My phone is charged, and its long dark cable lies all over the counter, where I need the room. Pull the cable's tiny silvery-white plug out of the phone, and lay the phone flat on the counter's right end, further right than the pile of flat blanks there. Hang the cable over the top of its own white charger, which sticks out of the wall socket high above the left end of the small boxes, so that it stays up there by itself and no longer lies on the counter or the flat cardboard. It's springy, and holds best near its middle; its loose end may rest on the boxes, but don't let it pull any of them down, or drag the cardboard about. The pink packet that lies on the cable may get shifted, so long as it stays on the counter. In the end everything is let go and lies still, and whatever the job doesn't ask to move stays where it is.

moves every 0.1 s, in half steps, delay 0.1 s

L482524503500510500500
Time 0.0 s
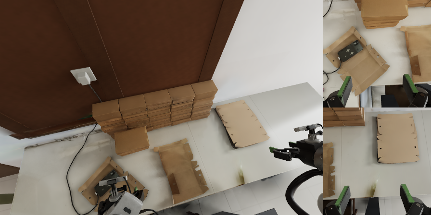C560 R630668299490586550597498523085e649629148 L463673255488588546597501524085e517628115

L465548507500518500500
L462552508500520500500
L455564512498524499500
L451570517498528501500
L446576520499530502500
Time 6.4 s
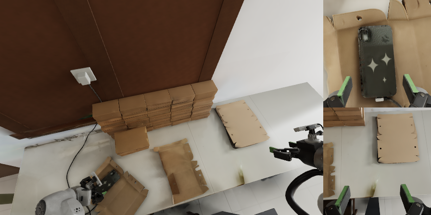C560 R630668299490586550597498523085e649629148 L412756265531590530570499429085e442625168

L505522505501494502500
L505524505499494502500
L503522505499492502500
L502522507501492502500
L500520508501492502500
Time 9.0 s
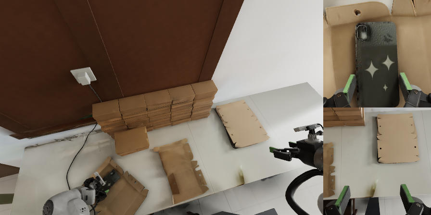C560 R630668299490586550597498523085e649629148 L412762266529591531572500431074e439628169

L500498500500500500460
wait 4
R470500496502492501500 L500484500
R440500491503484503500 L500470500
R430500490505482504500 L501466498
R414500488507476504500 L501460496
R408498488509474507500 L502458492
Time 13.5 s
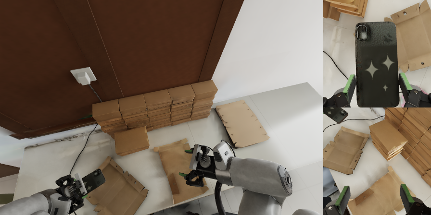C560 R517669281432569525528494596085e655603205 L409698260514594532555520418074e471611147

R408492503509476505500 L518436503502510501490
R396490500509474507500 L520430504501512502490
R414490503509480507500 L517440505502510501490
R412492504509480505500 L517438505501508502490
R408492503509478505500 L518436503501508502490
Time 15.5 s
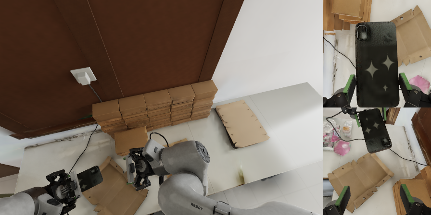C560 R459669273422562492475481595085e605607215 L413674261511594533544526414074e474612140

R409494499507476506500 L504500507
R411492498507476506500 L503500505
R417492499507478506500
R433492502507484506500
R443492503505486505500
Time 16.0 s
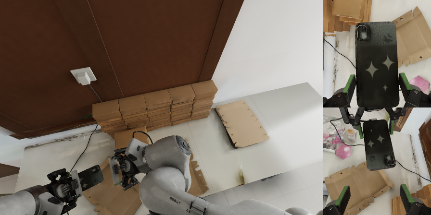C560 R446670272422561485465478591085e593612216 L414673262511594533544526414074e474612140

R452490501503486505500
R456488500503486505500
R462486502502488507500
R465488500502488507500
R467488499500490506500
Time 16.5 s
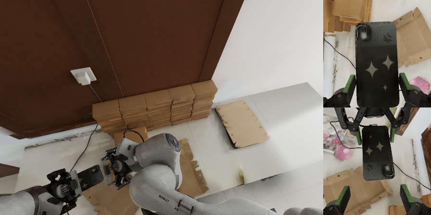C560 R440670271423561483461476589085e587616217 L414674262512593534544525414074e474612140

R469490499501490504500
R471488500501490504500
R477488500501492504500
R483490501501492504500
R487490501499494504500
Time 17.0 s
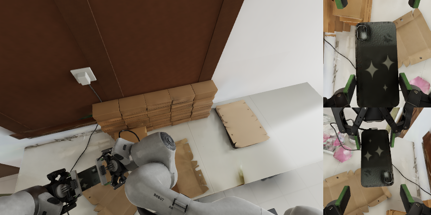C560 R437670271423561481459475588085e585619218 L414674262512593534544525414074e474612140

R492490500499494504500
R492488500499494504500
R492488500499494504500
R494490500
R496494501
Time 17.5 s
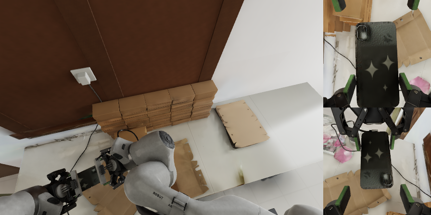C560 R436669271423560479457475587085e584619219 L414674262512593534544525414074e474612140

hold
hold
hold
hold
hold
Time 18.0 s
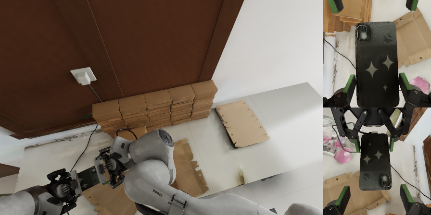C560 R435669271423559478457475586085e583620219 L414674262512593534544525414074e474612140

hold
R487510496
R471520494
R473520494
R470524496
R469522499
R469518499
R468516501
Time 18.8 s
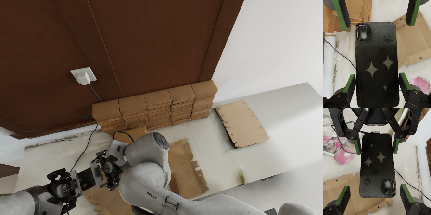C560 R431673269423560477455475586085e580623219 L414674262512593534544525414074e474612140

R470514502
R474512503
R478508504
R479508502
R479506502
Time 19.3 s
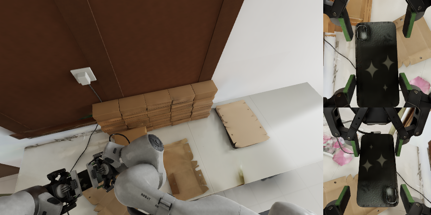C560 R427676268423560477454475585085e577626220 L414674262512593534544526414074e474612140

R479506502500506500500
R482504503500506500500
R486502506500508500500
R490500507498508499500
R491498508498508501500
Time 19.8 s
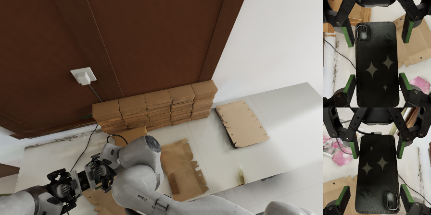C560 R426678267423560476454474585085e575628220 L414674262512593534544526414074e474612140

R494496507498508501500
R494496507498508499500
R495498505500506500500
R497498503
hold
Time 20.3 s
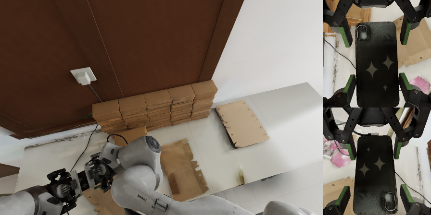C560 R425677268422559478456475586085e575628220 L414674262512593534544526414074e474612140

hold
hold
hold
hold
R502502501501500498460
R502502501501500498460
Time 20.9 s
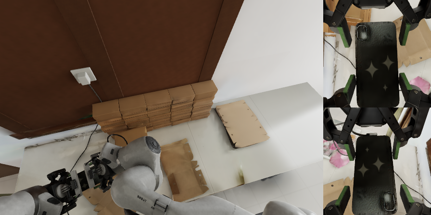C560 R425677268422559479457475587083e575628220 L414674262512593534544526414074e474612140

R501502498500500500460
R500500500500500500460
R500500500500500500460
R500500500500500500460
hold
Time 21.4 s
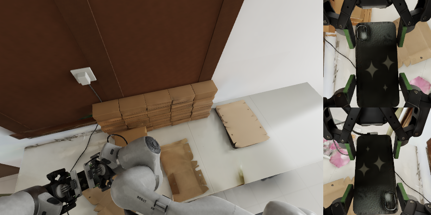C560 R425677268423559479457475587075e575628220 L414673262511593534544526414074e474612140

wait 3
L502502499500500500514
L502502499500500500511
L502502499500500500511
L502502499500500500506
R500494500
